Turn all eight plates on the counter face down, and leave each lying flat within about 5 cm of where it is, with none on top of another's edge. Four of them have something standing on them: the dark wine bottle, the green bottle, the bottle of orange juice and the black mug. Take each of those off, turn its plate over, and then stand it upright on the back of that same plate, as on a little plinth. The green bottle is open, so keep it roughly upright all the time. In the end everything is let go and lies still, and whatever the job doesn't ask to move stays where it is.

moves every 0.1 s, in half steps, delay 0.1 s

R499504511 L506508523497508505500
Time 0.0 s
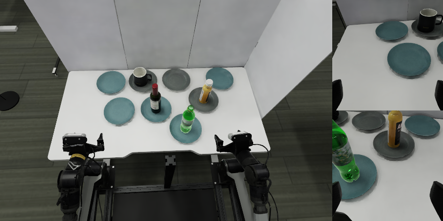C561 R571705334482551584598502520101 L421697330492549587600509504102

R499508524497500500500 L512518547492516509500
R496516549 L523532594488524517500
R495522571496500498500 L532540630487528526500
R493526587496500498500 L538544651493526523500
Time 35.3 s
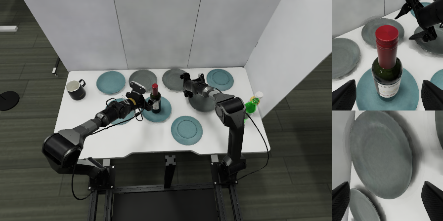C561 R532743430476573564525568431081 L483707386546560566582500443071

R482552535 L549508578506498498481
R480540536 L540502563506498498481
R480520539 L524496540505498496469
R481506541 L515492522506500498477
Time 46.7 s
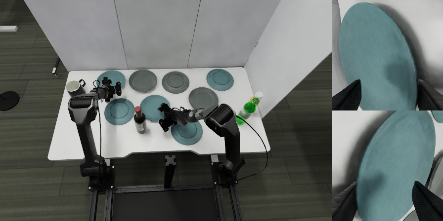C561 R500755387452572549448431550054 L419754432496572569504569428055

R509490498501502502471 L501482494503500500470
R507486499504500502480 L502476496506500501479
R507480499504500502471 L502472499506500501470
R506478501505502503480 L502472499507500499480
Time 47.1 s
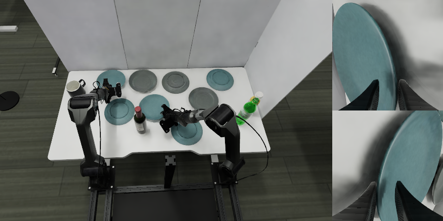C561 R501756385452574548447432551013 L419755430496574567504568426014

R504442502516504518494 L502436496526500500493
R506416498527504527500 L503412488540500502500
R503364500526516556500 L502360493560486483500
R496324508523530581500 L501314507578474464500
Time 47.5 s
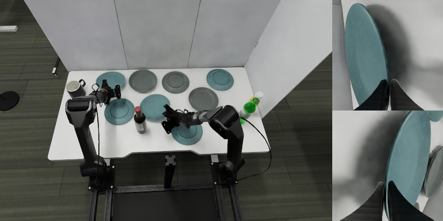C561 R503750384448567553453426549004 L419749426496568573505573432003

R490326513494548602497 L501314520573454427498
R491350515466556611497 L499336521561446400498
R493390513438558612497 L499378521545444380498
R493416513424556611497 L498406520533444371498
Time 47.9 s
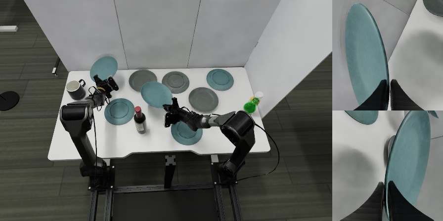C561 R502729385438544565507421561004 L419728427495545589550579463003

R490434513420554609497 L497424522528446368498
R487442516418552606497 L497428528525448368498
R481444521418552606497 L498434532524448366498
R477446523418552606497 L497438535524448366498
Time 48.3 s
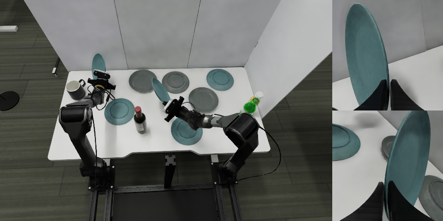C561 R502724385437541566562476574004 L418722429494541591597525495003

R473450527418552606497 L496446537523450367498
R472456530419550605497 L495454539521450369498
R469466532418550603497 L495466545520450367498
R468476533417550604497 L492472547518450368498
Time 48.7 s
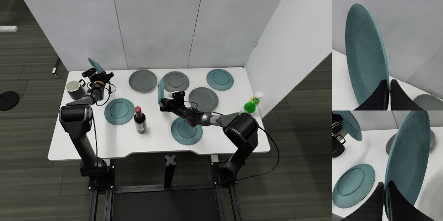C561 R499720389437539567576548544004 L417719433494540591584452527003

R465486533419548600497 L491478550518452371498
R462492535422546598498 L490484551518452374498
R466504532441536577497 L491496543517462402498
R471510525460526559497 L495506535517474431498
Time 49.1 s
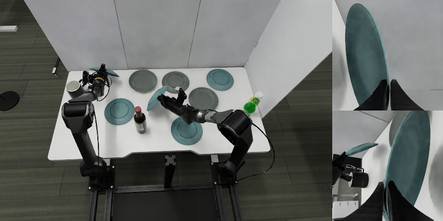C561 R495723394438539568544589489004 L416722439494541591522412541003

R478498517485514535497 L496494524515486465498
R484484512498506520497 L498478520514494486498
R488482507505500509497 L498474514510498497498
R489482506507500505497 L500474513510500500498
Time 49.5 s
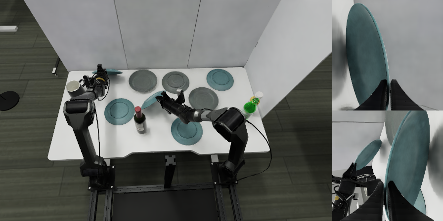C561 R494725396438538569526593472004 L415725442494540591497408540003

R489482506507500505498 L500474513508500501498
R489482506507498505498 L502474512508500501498
R492482506507498502498 L500476510508500501498
R494482505505500503498 L501478507507500502498
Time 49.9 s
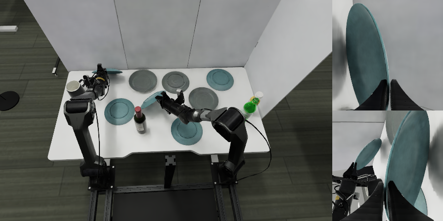C561 R493725396438537569525593472004 L415724442494539592496408539003

R495484504 L501482504507500502498
R497488502 L501484504
R498492501 L501488502
R501494502 L500492500
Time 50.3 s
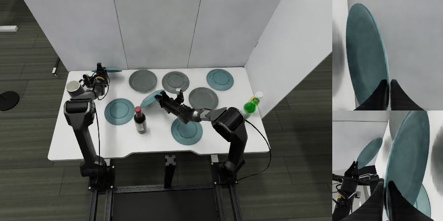C561 R492724396437536569524593474004 L415723443493537593497407537003

L500494500
L500496500
L500496500
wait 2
R503510498 L500512500
R505522493 L500528500
R505528493 L500532500
